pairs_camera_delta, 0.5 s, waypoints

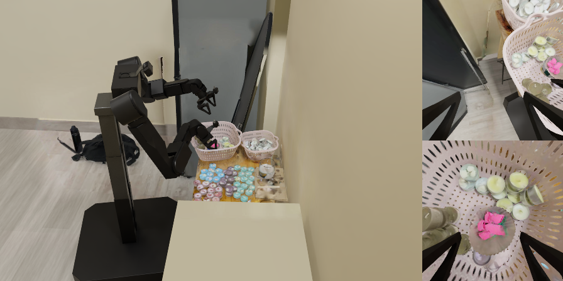R -2 20 2082, 44 56 70, 51 49 -71, 93. L 4 -190 2214, 54 78 32, -30 54 -79, 99. Camera 1255, 0 -83 -56

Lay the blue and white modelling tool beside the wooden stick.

R: position x=+21 y=-43 z=-82 rotation rx=+0.7 ry=-4.2 rz=-5.1 grip=-13 | L: rotation rx=+0.0 ry=+0.0 rz=+0.0 grip=-1
